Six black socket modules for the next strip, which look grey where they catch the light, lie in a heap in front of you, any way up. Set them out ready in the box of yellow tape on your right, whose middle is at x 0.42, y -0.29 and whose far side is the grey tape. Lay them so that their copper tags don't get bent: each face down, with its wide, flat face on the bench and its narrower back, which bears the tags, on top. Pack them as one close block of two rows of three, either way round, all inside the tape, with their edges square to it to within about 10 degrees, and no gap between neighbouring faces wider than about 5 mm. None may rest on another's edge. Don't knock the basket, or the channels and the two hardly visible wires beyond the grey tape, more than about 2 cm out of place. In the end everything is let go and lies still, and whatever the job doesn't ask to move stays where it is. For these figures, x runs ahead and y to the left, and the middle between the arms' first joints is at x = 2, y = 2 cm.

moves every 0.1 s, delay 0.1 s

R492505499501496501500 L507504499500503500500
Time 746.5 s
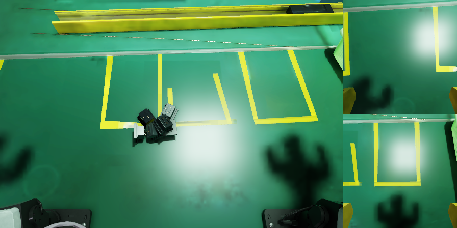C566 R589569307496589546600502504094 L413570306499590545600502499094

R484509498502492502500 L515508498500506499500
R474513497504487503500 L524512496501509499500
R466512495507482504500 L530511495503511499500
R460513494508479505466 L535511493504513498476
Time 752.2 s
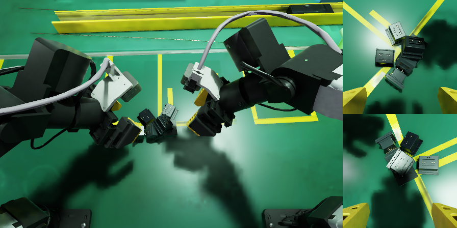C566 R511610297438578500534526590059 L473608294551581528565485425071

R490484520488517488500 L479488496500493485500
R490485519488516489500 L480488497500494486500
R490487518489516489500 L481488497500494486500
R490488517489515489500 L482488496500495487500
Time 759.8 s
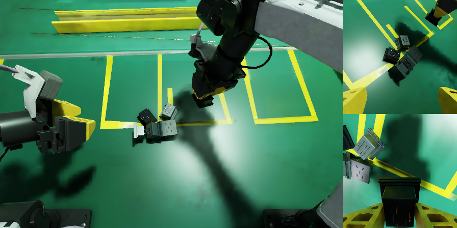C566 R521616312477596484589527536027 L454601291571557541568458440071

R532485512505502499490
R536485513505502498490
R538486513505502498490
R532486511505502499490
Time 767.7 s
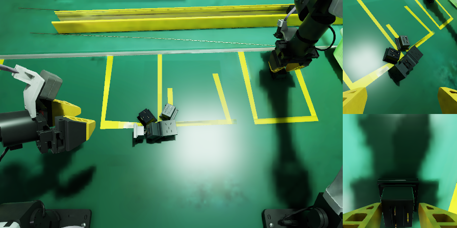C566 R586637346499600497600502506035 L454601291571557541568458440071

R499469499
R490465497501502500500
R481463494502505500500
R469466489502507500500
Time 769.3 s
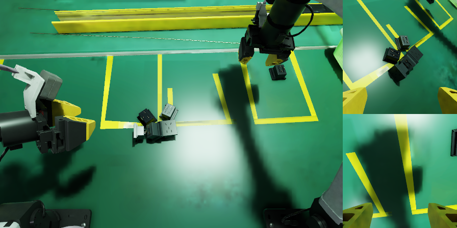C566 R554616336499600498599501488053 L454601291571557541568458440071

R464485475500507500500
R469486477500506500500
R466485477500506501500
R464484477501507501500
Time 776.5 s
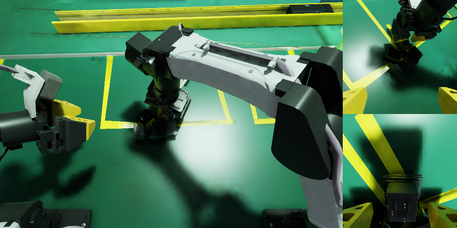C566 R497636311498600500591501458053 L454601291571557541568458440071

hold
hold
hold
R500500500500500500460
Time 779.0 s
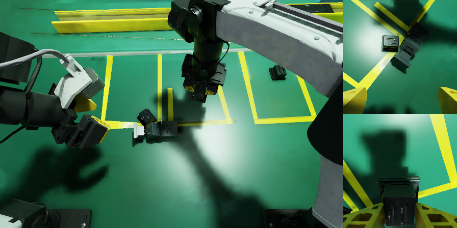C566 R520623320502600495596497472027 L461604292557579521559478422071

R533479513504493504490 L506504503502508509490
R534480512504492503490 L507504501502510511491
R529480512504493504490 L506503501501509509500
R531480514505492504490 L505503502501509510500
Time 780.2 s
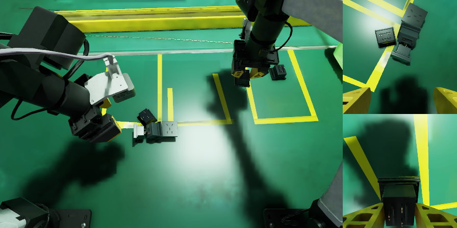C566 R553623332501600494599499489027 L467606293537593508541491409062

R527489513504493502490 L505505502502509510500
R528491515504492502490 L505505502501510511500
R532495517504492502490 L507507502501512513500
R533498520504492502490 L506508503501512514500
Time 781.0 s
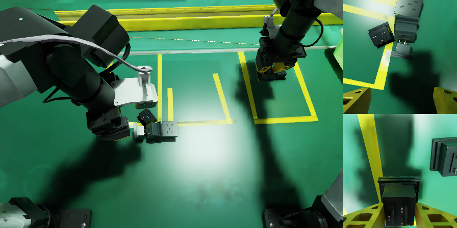C566 R571628339500600494600500502027 L471610294516599502522498403062

R509511513503496501490 L501511503502513514500
R507512508 L500511502501512513500
R507509505 L499509502501509510500
R506506502 L499510502501506507500
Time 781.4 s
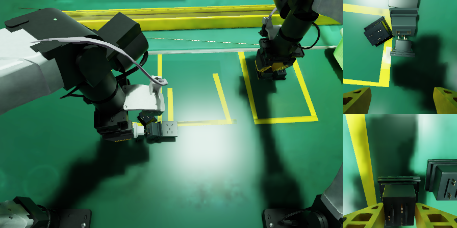C566 R572632342500600497600501505027 L471613294505600500512500401062

R505504502 L500510501501504504500
R505503502 L500512500501504504500
R505504501 L500515499500503503500
R505504501 L499517497499503504500
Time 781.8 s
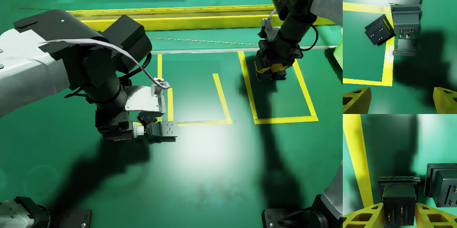C566 R572633342500600497600501506027 L471613295504600502511502401062

R505504501 L498519496498503504500
R505503501 L499518496498502504500
R504501501 L499515496498502504500
R504500501 L498512495499502503500
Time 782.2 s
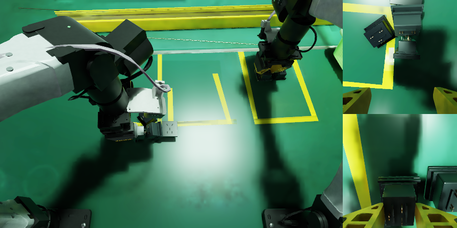C566 R573635343500600497600501506027 L471616295503600502511502401062

R504499501 L499511496499502503500
R504499501 L498510495499502503500
R503499501 L499508496499502503500
R501499501 L499507497499502503500
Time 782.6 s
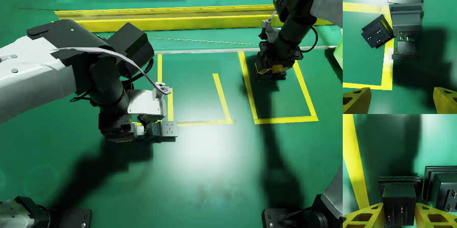C566 R574635343500600497600501505027 L471617295503600502510501401062

L499505498
L499504499
hold
hold
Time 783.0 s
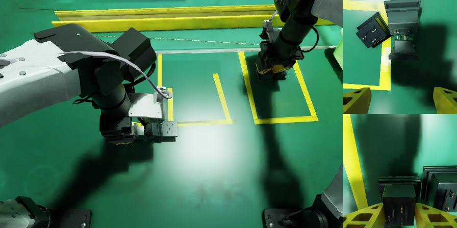C566 R574635343500600497600501505027 L471618294501600501509501400062

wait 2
R500501501 L503508500499500503494
R501502502 L506516500498500507494
R502503502 L508522500498500510500
R502504502 L509522502499499510500
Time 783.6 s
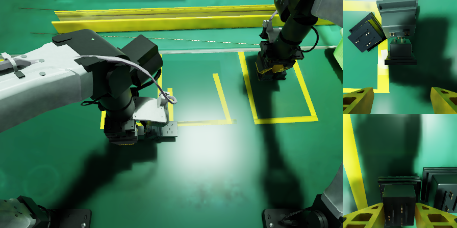C566 R574635343499600497600501505027 L472624293493600497506497400056

R502504502500500499490 L507517506501498507500
R502503502 L505514508502497505500
R502501502 L503506508503497502500
R501501502 L502506507503497500500
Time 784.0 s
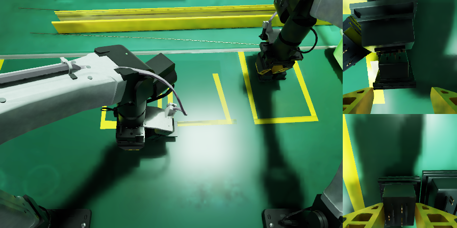C566 R574636343499600497600501505027 L473631292485599494505495400056

R501501503501501500490 L502506505503497499500
R501501503 L499508502
R501500503 L496509499
R501500502501500500490 L497509500
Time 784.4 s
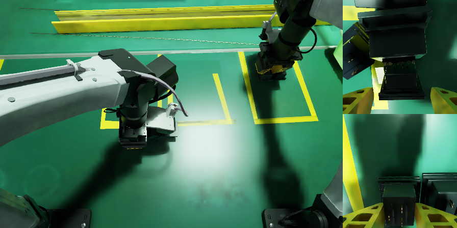C566 R574637344499600497600501505027 L474633294486599497505498400056

R501500503 L497509500
R501500502 L497506500
L497506500
L497506501
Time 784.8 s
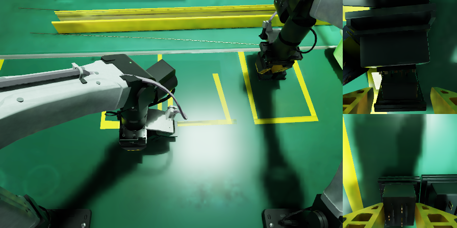C566 R575637344499600498600501505027 L473636294486599497505498400056

L497505501
L497503501
L498501501
L498501502
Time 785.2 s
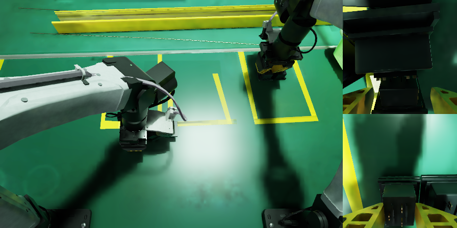C566 R575637344499600498600501505027 L473637293486599497505498400056

L498501501
L498501501
L498500501
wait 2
R500500500500500500514 L500500500500500500460
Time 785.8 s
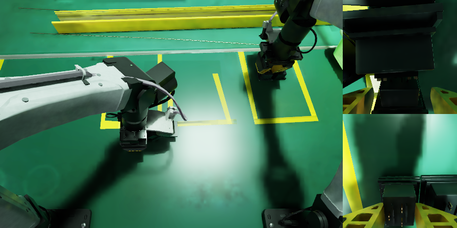C566 R575637344499600498600501505027 L473637293486599497507498400056

R500500500500500500505 L500500500500500500460
L500500500500500500460
L500500500499500500460
L500500500499500500460
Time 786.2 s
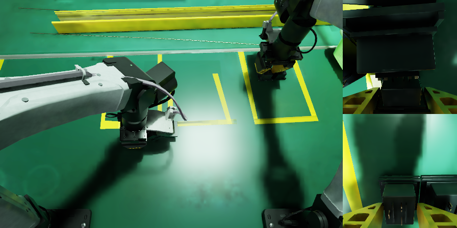C566 R575637344499600498600501505032 L473637293486599497507498400042

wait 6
R500493500 L501491501
R500487500 L501482501
R500477501 L502469502502500499490
R500469503 L506459505505500496490
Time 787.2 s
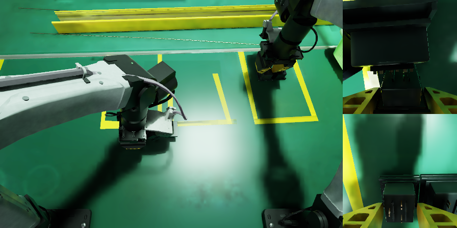C566 R575635344499600497600501505032 L472636293483598495507496400042

R498464501500504504500 L513458508512498490490
R495462499498508508500 L519457511518496484490
R489463494496512513500 L527461512522494482490
R482467490495515517500 L531470511522493482490
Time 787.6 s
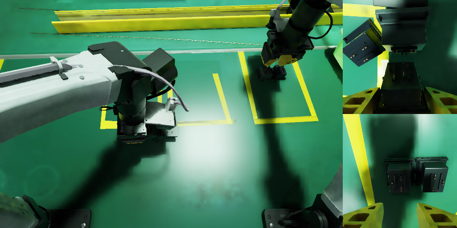C566 R575625343496600494600504502032 L475627296492600504510504401042

R474472484493516519500 L534481507520492484490
R468472480492517521500 L534486507518491485490
R465470478493518521531 L535487508518491485490
R463466476493518521531 L534487509518491485490
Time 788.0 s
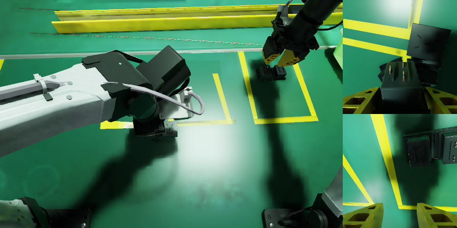C566 R569619338478597486597520487040 L489623301508596525518524404042

R472469480496514516514 L520488504513493490490
R471468477496514516500 L519489504512493490490
R467469473494514517500 L524491508514493488490
R473473478495511514500 L520491505511495491490
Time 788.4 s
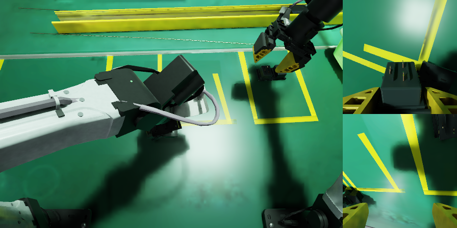C566 R561614332462591483590533471062 L498622305518590541527535410042

R469473477495512515500 L519495503511495492490
R464474473494513517500 L523498507513494491490
R459474469492515519500 L529500508514493490490
R456474471492516520500 L527501507513493491490
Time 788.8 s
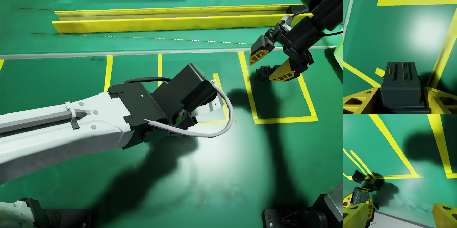C566 R555610325447583482580541457062 L508621309527580554536544417042

R465477477494512516500 L516500503510494494490
R468482480493511515500 L514498503509494494490
R470486483494511515500 L515496504510494493490
R471487482493510515500 L517496504510495492490
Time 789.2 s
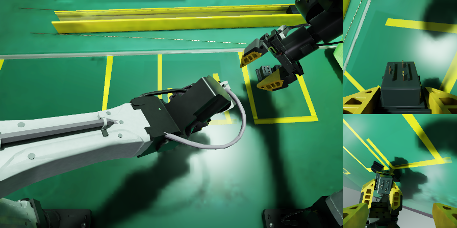C566 R545608320433573486566550444062 L517622312531569565545550426042

R474488483494507512500 L513496502509496494490
R477489487496505508500 L509496501507496495490
R480491489498503506500 L507497500506496497490
R483491489498502504500 L506496499505497497490
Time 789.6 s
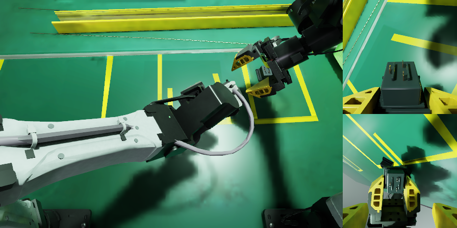C566 R540610318427567487558552437062 L521622314533562571549553431042

R485492489498501504500 L507495499505498496490
R485492489499501504500 L508492499505498495490
R485492489500500504500 L508493498505498496490
R487491489500500503500 L506495497504498497490
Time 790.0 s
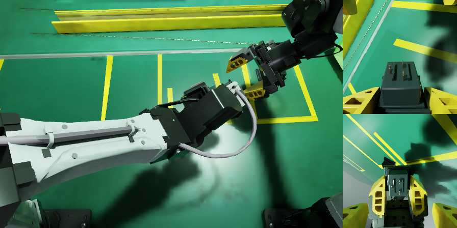C566 R538611318426566487557552436062 L523622315533559574552554434042

R489489490 L505494497503499497490
R491488491 L503492497502499497490
R492487491 L503492497502499497490
R493487491 L503492497502499498490
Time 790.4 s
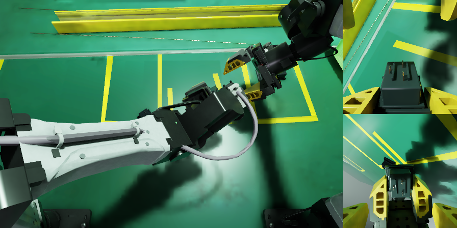C566 R536612317425565487556551435062 L524622315533558575552555435042

R493487491 L503492497
R493487491 L503493497
R494489493 L502493498
R496494496 L501494500
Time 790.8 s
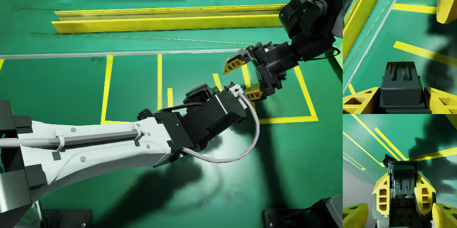C566 R535609316425565488556553436062 L524622315533557576553555436042

R498499497 L501494500
R499501498 L501495500
L501495500
L501495500
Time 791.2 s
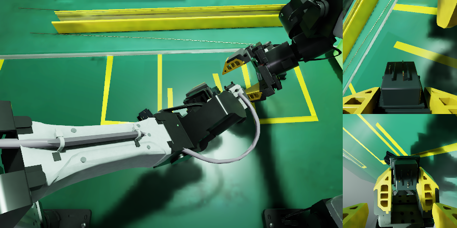C566 R535609315424564487555553436062 L524622315532556576553555436042

L501495500
L501495500
L501496500
L501496500
L500496500
L500496500
L500496500
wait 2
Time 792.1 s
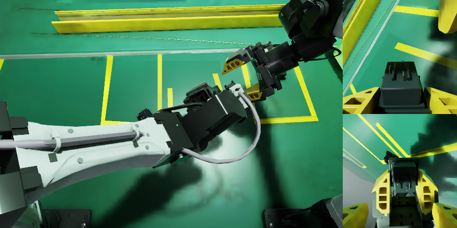C566 R534609315424564487555553436062 L524621315533556576554555436042

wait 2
R497507501500497499500
R493514502499495499500
R494514502499495499500
R493519503499495498500
R493519505499495498500
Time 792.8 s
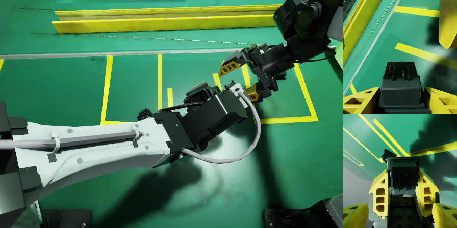C566 R532610314425564484558553437062 L524621315533556576554555436042

R493519505499495498500
R495518506500497498500
R495515507501498498500
R495515505
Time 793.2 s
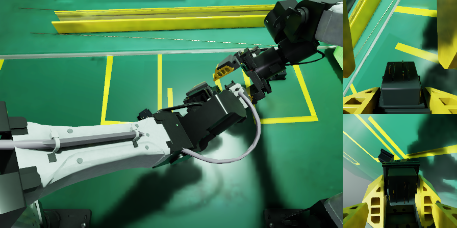C566 R530613314425564482560553439062 L524621315533556576554555436042

R497515503499499497500
R497517501497500497500
R497519500497500497500
R498519500496500497500
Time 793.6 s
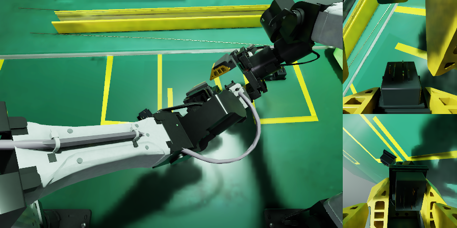C566 R528613314425564483560555442062 L524621315533556576554555436042

R500517500496501497500
R501516501496501497500
R502515501496501497500
R502514501497500497500
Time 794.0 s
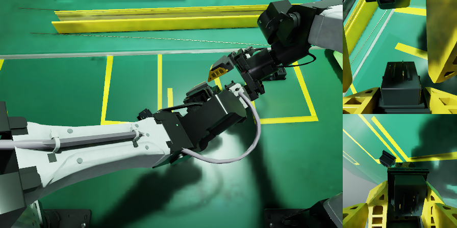C566 R527614314425564483560555442062 L524621315533556576554555436042

R502514501497500497500
R502513501497500498500
R501508501
R501504501
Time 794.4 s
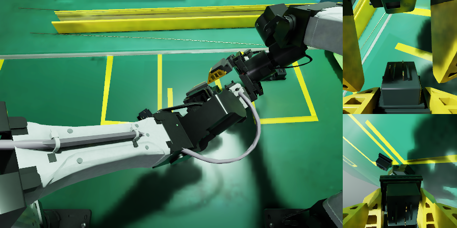C566 R527617314426565481561551440062 L524621315533556576554555436042

hold
hold
hold
R500500500500500500460
R500500501500500500460
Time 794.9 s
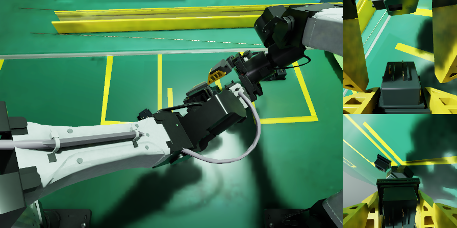C566 R528618314427565480561551440052 L524621315533556576554555436042

R500499501500500500460
R500499501500500500472
R500499501500500500473
R500499501500500500473
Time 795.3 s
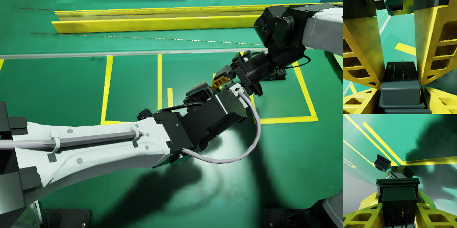C566 R528618314427565480561551440028 L524621315533556576554555436042

L500501500500500500516
L500501500500500500516
L500501500500500500514
R500497501
R500496501
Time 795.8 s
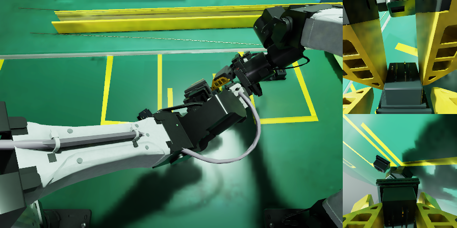C566 R528618314427565480562550439028 L524620315533555576554555437057

R500496501
R506491503503499499490 L497496493
R513486504503498498490 L494492486
R523484506507494494490 L488486478497500497500
R533487510510491490490 L483484473494498495500
R542493512513488487490 L473486476490496490500
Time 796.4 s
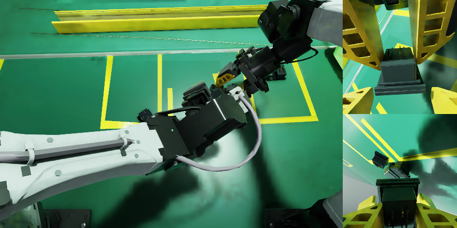C566 R531614314430568478565548442028 L523616310535556575554554435057

R547500512513486485490 L468489478486496486500
R537506508510489488490 L475498485488497489500
R538508508510489487490 L474501487487497489500
R541508506509488486490 L466506490485496489500
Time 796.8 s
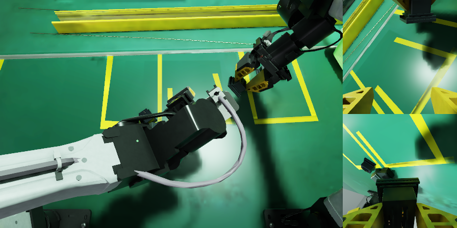C566 R543612317441578479577545454028 L515610302542557571560541431057

R535507505507490489490 L469507494487496492500
R539508506508490488490 L469503494488497490500
R542510506507489487490 L465505493486497490500
R536508505506491489490 L469508494488498493500
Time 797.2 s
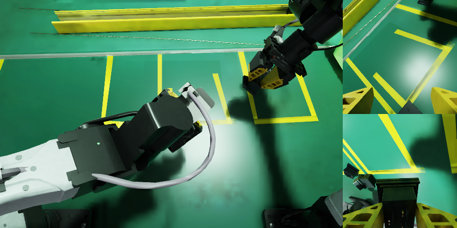C566 R553613319453586481585539465028 L505608299546559566566527430057

R538510505506490488490 L470505494488498492500
R541511505506489487490 L466508492486498492500
R535509504505491489490 L471510493488498494500
R537510505506490488490 L472507493488499492500
